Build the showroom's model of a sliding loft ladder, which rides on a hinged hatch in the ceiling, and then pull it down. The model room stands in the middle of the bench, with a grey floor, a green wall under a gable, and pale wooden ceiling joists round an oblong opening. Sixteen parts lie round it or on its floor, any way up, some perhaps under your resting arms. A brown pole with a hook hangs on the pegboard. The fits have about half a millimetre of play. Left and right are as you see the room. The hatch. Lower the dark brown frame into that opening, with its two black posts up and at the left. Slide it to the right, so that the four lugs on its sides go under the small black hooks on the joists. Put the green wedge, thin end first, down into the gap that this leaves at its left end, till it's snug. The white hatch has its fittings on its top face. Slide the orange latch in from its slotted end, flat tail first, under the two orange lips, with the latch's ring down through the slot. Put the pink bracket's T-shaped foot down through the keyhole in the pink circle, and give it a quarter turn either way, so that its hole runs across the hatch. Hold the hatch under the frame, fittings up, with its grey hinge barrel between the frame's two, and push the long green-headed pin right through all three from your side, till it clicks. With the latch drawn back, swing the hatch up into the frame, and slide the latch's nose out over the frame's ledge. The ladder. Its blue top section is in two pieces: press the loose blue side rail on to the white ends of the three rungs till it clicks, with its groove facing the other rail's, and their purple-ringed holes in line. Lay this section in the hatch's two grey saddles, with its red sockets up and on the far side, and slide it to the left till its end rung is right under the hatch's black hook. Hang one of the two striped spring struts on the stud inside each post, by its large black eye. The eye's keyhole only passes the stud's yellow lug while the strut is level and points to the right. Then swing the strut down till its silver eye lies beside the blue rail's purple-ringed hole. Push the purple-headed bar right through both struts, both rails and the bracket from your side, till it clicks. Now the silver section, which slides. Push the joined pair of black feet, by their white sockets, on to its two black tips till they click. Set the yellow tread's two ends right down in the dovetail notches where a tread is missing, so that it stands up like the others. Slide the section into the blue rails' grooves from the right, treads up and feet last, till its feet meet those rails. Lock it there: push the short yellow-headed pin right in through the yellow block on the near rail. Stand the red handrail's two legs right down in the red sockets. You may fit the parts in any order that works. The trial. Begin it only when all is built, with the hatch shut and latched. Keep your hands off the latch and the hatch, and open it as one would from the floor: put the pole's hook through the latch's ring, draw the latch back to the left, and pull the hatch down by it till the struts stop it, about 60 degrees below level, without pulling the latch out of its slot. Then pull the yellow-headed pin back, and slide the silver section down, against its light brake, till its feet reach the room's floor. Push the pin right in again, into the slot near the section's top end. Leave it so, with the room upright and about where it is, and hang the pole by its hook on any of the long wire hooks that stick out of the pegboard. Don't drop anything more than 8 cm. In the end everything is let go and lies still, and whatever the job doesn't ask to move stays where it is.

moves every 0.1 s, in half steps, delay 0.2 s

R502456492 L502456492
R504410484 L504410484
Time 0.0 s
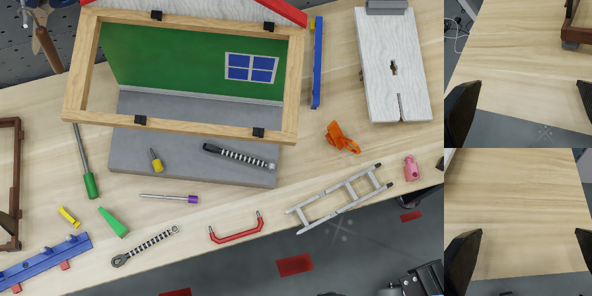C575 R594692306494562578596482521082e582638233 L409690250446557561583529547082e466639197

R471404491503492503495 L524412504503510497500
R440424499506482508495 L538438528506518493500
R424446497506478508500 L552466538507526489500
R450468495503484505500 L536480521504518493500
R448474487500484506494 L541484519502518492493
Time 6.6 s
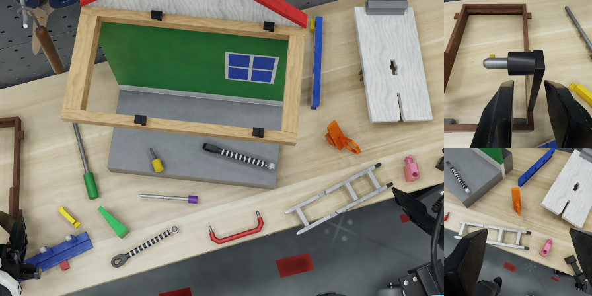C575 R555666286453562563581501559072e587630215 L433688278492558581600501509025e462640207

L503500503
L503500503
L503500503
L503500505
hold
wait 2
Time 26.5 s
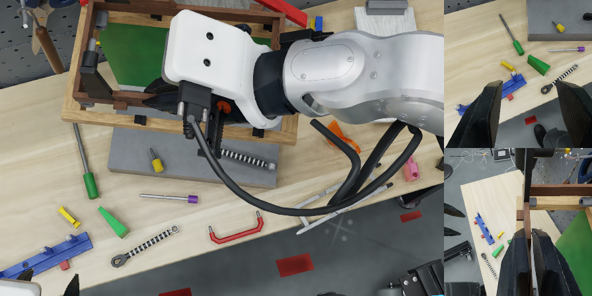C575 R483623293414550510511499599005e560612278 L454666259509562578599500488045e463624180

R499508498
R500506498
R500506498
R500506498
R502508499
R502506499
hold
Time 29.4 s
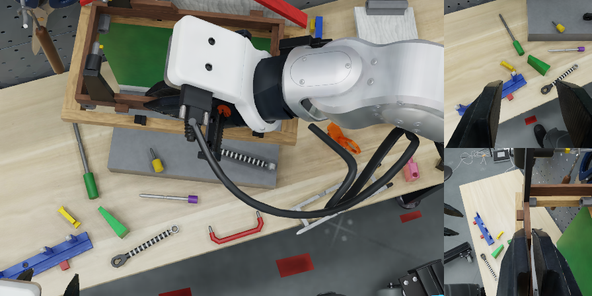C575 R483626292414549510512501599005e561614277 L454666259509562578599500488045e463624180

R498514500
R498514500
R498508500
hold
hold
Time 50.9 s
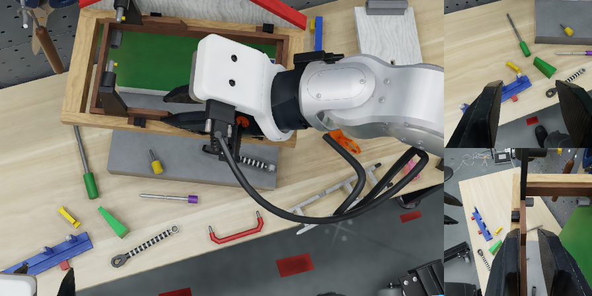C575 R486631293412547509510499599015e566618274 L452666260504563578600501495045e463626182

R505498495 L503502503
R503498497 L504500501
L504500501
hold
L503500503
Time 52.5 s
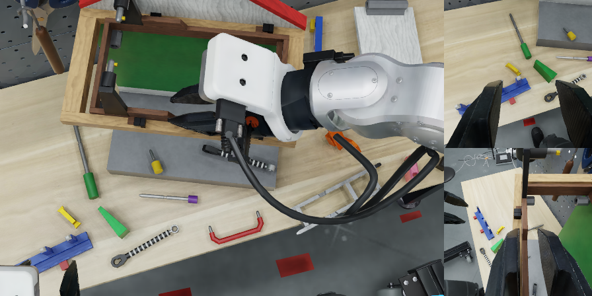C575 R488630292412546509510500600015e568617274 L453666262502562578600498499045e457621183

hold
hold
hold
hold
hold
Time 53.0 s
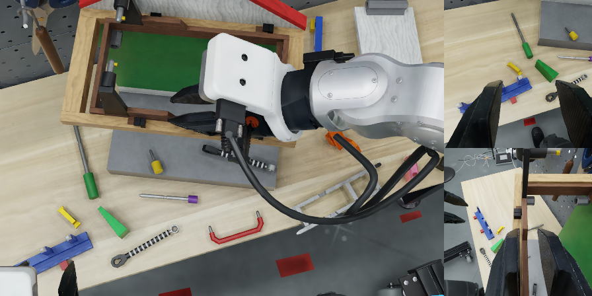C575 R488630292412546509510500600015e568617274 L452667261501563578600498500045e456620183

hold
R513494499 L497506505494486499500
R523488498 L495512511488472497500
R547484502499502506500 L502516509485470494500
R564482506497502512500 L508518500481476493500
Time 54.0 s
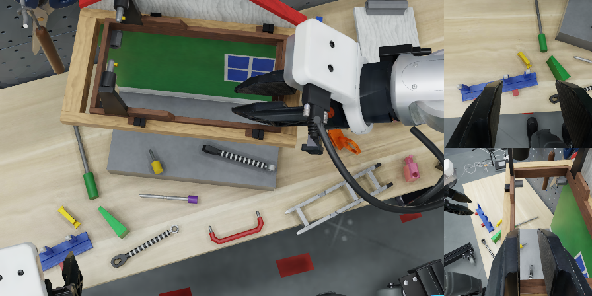C575 R502627294409540509511503599017e582615266 L451671263484573567597498525043e456626189

R541462525505506514500 L517514498489488495500
R542462529509508515506 L517514504493486494495
R551462536511510515506 L517516513495482495495
R565458545513516514500 L520518518496478493500
R545464534512512511500 L514516510495486495500
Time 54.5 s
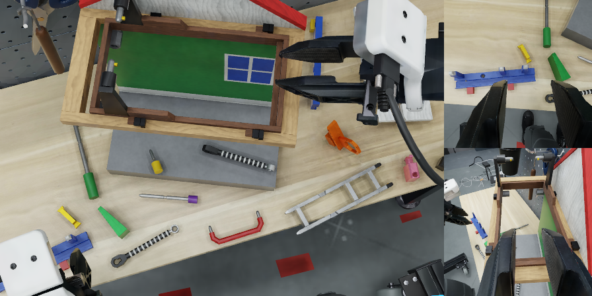C575 R514620300406531517518501598025e589613261 L454673265478577560592497538035e459632194

R549480535517516506506 L517518513498484493500
R560492540522520503505 L520522519500478494500
R564496541523522500500 L523522524501476494500
R561512534524522494505 L526528521497474497500
R559532527526524488505 L534534521492474498500
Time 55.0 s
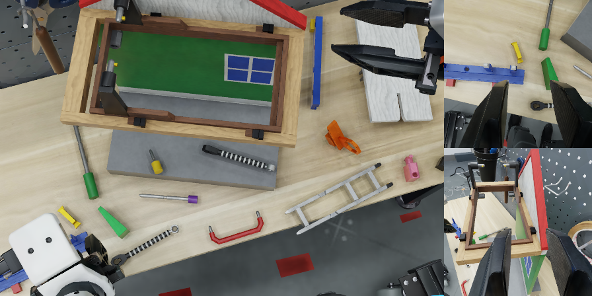C575 R526617307408524531530492595030e593613254 L458678268473579555584492553035e465639200

R550536521522520487500 L534530519492478498500
R538540505522516487505 L539530510488484499500
R532552489521514483505 L544532505482488499500
R532566481519514480500 L552534507480490499500
R519558468519510480505 L536522505485496500500
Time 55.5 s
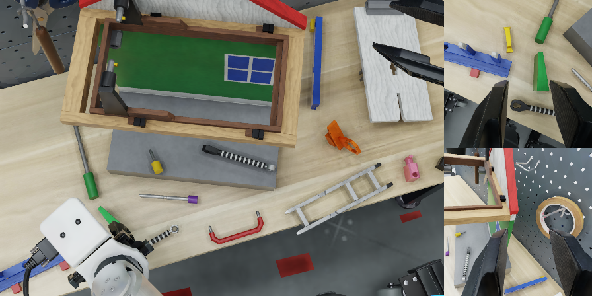C575 R537628309416528547542477588038e596615246 L464685271466584542573496568035e474645207

R511554457517508484500 L520508503
R504554445516504486500 L511498507
R501534463513502491500 L514494512
R493528453510500494500 L514494512
R489526437507502496500 L514494510
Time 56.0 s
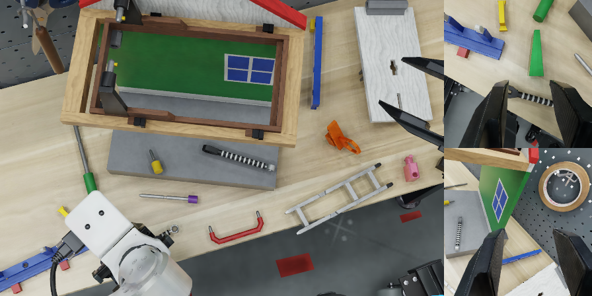C575 R541640302424532556545463582042e598618235 L467688270464587534570501571035e478647210

R485532420507502498500 L511496507
R484518442506500500500 L507496506
R482504440505504505500 L503496505
R481498427499508512500 L501496504
R480496416498512516500 Le513502499
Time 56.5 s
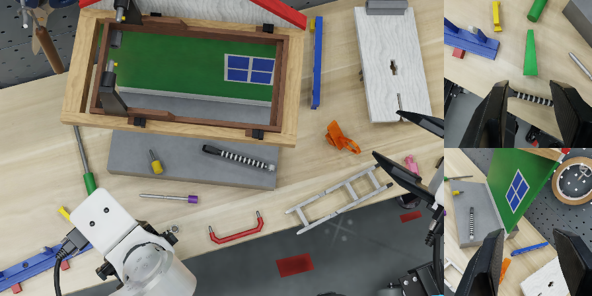C575 R540644290426530561547458578042e597618224 L468688271464587535572501570035e478647211

R486490434493518519500 Le513502499
R494492449486524521500 L496500499
R509512471475526516500 L495502497
R520532487468528512500
R529556501459524506500
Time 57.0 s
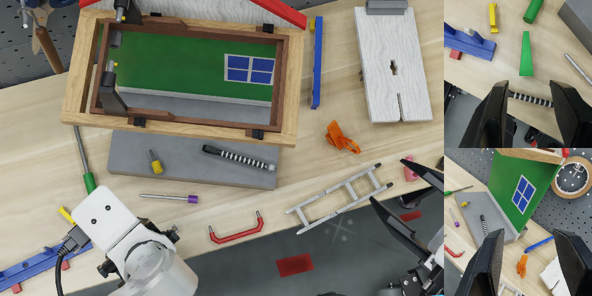C575 R539644278433525570562466571042e595616211 L469687271465586536572501569035e479647211

R534570505456522503500
R524554502467514502500
R526554504469512500500
R525554506469510498500
R529556507468510496500
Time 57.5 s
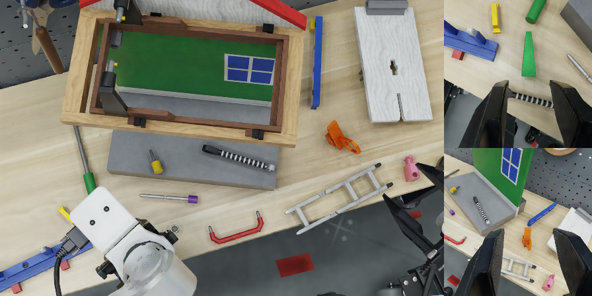C575 R546654281445540573574485565042e594617211 L469688271464586536572501570035e479647211

R519540499476506498500
R516532500478506498500
R516528504482504499500
R516528504482504499500
R514526502484504500500 Le513502499
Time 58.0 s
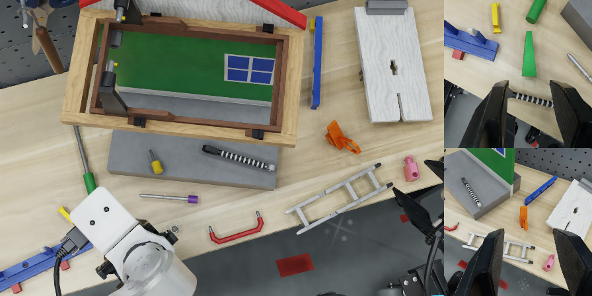C575 R551661284449552569578493562042e595619215 L469688271464586536572501570035e480647211

R511522499484504500500 Le513502499
R511520499485504500500
R511520499486504498500
R511520499488502499500
R509518496490502499500
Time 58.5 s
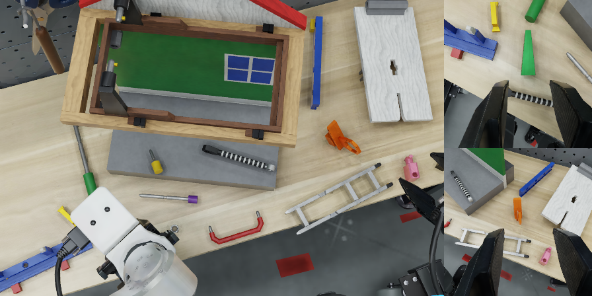C575 R554664287452557566580498560042e596620219 L469688271465587535572501570035e481647211

R506514493492502500500
R502510492494500500500
R500508492
R500506492
R500506492
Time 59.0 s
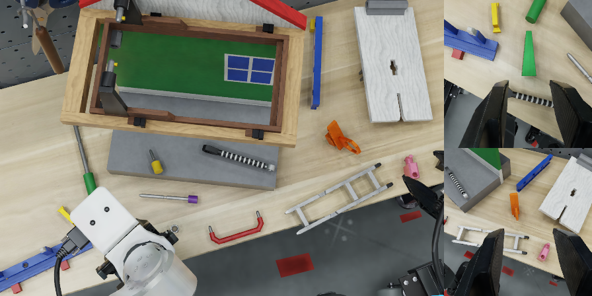C575 R555665288452560565580500559042e596620220 L469688271464586535572501570035e481647211

R500506492
R498506491
R498506493
R497504495
R499502496
hold
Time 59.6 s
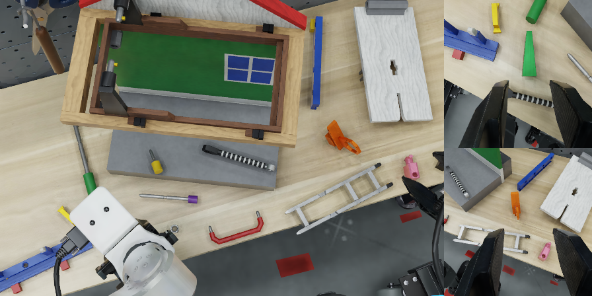C575 R554666287452560564580500560042e596620220 L469688271464586535572501570034e481647211

hold
hold
hold
L499510506502498499500
L497520512
L496520507
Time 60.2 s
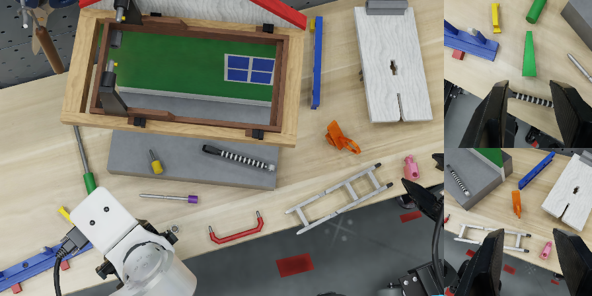C575 R554666287452560564580501560042e596620220 L469688271465586536572500570034e481647211

L494520507
L494518507
L494520507
L495514503
L495512503
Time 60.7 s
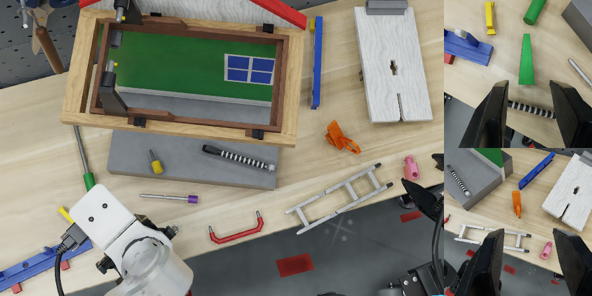C575 R554666287452560564580501560042e596620220 L468692273465586536571499570034e481647212

L493512504
L492516506
L490518506
L493512504
L496506501
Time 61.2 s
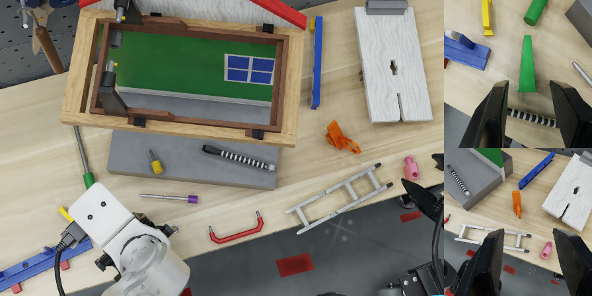C575 R554666287452560564580501560042e596620220 L467695274465586536571499571034e480647213

hold
hold
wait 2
L498500501
hold
hold
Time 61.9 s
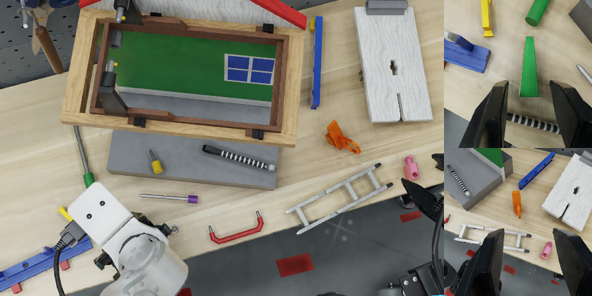C575 R554666287452560564580501560042e596620220 L466695274465586536571499571034e480647214

hold
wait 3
L500500500500500500466
L500500500500500500466
L500500500500500500481
L500500500500500500487
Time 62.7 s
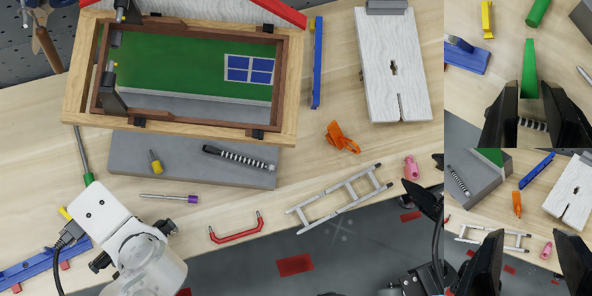C575 R554666287452560564580501560042e596620220 L466695275465586536571499571014e480647214

L500500500500500500487
L500500500500500500487
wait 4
L501486496
L501470494
L504458493
L502454492
L487454501515504508490
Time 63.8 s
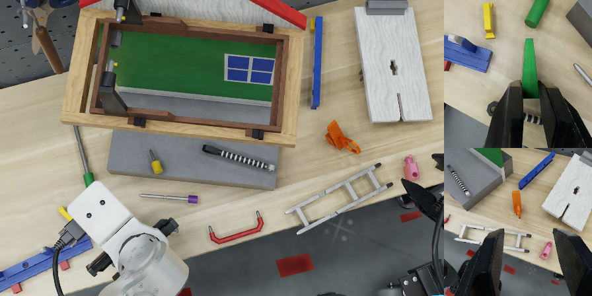C575 R554666287452560564580501560042e596620220 L467693274465586536572500570014e479647213

L473454510527512517490
L463452515533516525490
L463446517534518529490
L463440517533516531490
L459436514533516533490
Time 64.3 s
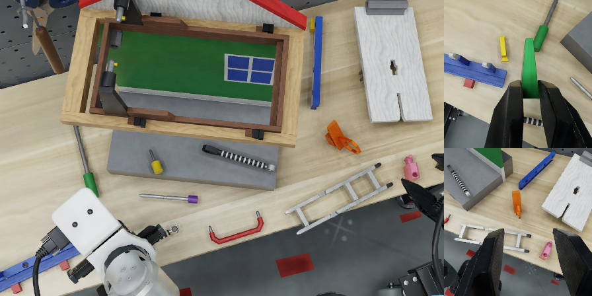C575 R554666287452560564580501560042e596620220 L461683274458575551577499564014e475645206

L460430512532516535490
L458428510530516537490
L461424509529514538490
L461424507527514540490
L462422505525512541490
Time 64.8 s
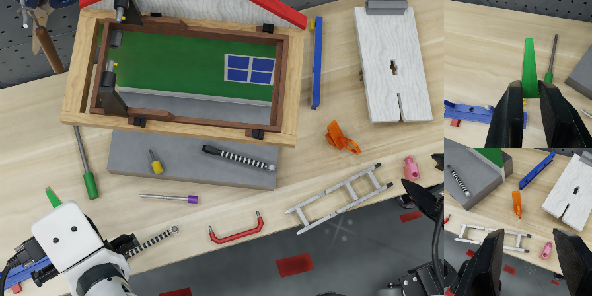C575 R554666287452560564580501560042e596620220 L452670276450551570584509553014e468641199

L464420505524512543490
L466420504522514543490
L467418502522514545490
L468418502520512544490
L470416503521512547490
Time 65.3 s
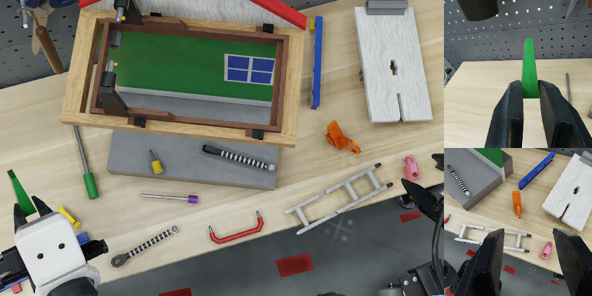C575 R554666287452560564580501560042e596620220 L445656277449524582585527545014e462635194

L475418502519512546490
L475418500517512548490
L482446499511506532490
L486468498508500517490
L488486497504498507490
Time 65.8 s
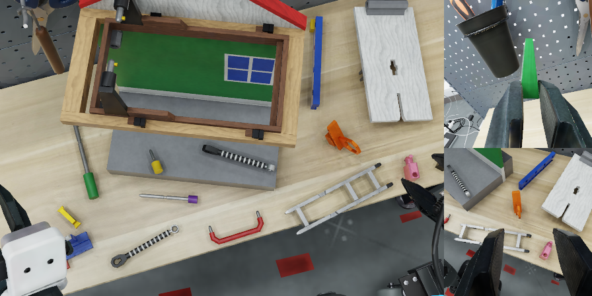C575 R554666287452560564580501560042e596620220 L442642278454501589579546541014e458630192

L488488497503498505490
L490488498
L490490498
L492492498
L496494499
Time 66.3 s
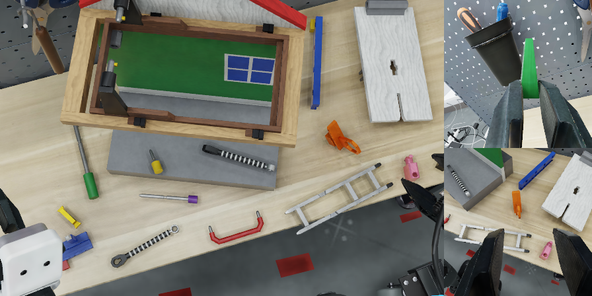C575 R554666287452560564580501560042e596620220 L441640278454498589577548541014e457630192

hold
hold
hold
Le524518494
Le548536491
Le566544494
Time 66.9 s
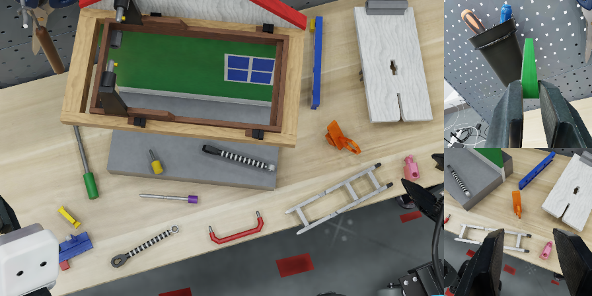C575 R554666287452560564580501560042e596620220 L441640278454497589577548541014e459631192

Le568542499
Le577544505
Le583542513
L499504498e588540520
L501506496e582532525
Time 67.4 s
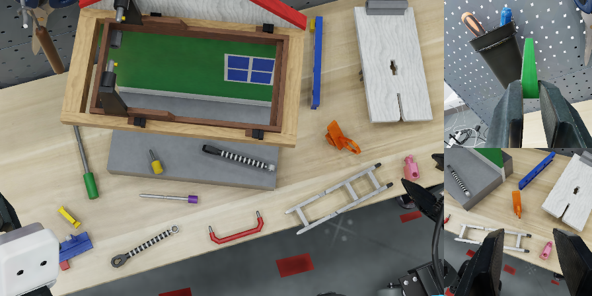C575 R554666287452560564580501560042e596620220 L440639278454496589577548542014e470638191

L501506496
L502508499
L504508501
L504506501
L502506499
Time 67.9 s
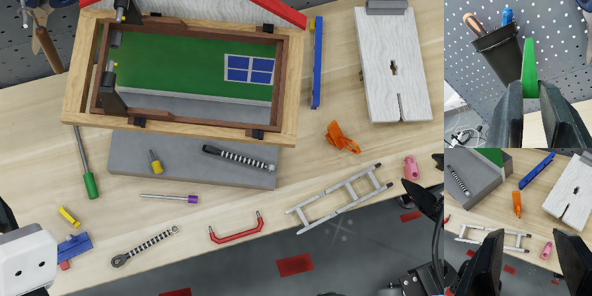C575 R554666287452560564580501560042e596620220 L440639278454496589576549542014e479642194

hold
hold
hold
hold
hold
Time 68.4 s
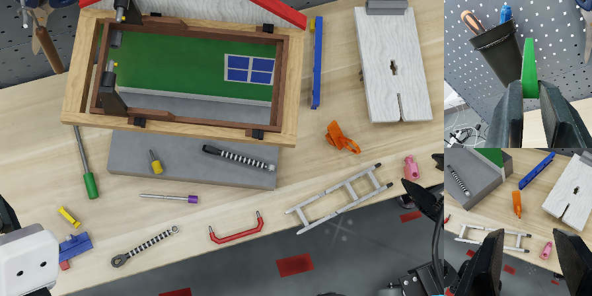C575 R554666287452560564580501560042e596620220 L440639278454497589577548542014e481643194

hold
L496478501504504516490
L493454502509508531490
L491442504508512541490
L489440501508512543490
L489440501509512546490
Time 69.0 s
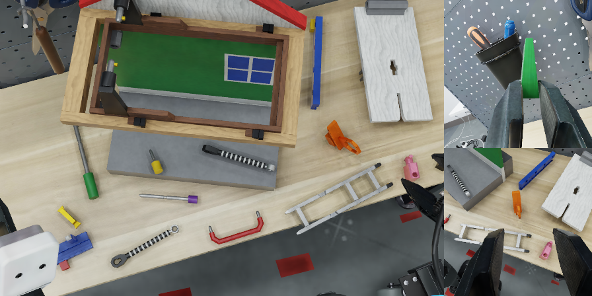C575 R554666287452560564580501560042e596620220 L440633278459487590571557540014e478642194

L489442503509512546490
L487442503507510545490
L485440502508508543490
L483436502508506543490
L481432503510506544490
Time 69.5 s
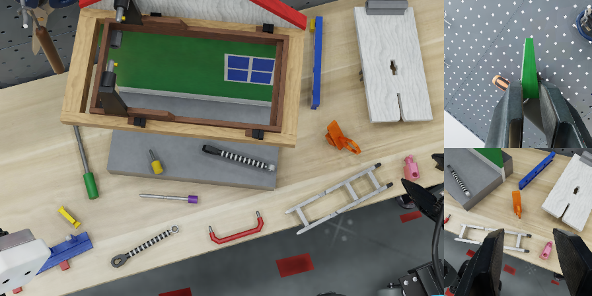C575 R554666287452560564580501560042e596620220 L439619280477470593552577538014e467639195

L479426503509504546490
L477422502511504544490
L475414502511502544490
L475406502514502543490
L481396501514502543490
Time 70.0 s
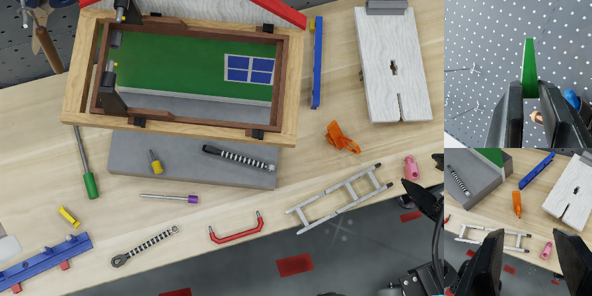C575 R554666287452560564580501560042e596620220 L437605282495460591528587540014e457634199

L485392502514502543490
L501402504508504541490
L513416507504506540490
L530448514496508540490
L537472518490508539490
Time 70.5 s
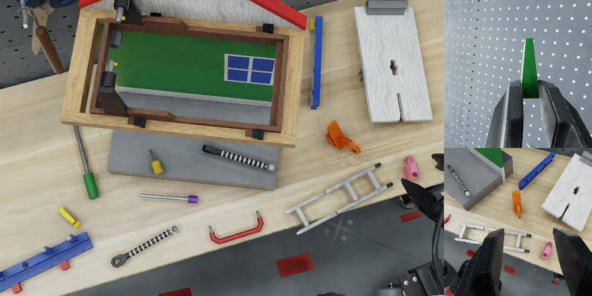C575 R554666287452560564580501560043e596620220 L438584284517455588499589545014e446623206

L541506525482508537490
L545520526480506536490
L543532527480504538490
L543538527480504538490
L539542526479504540490
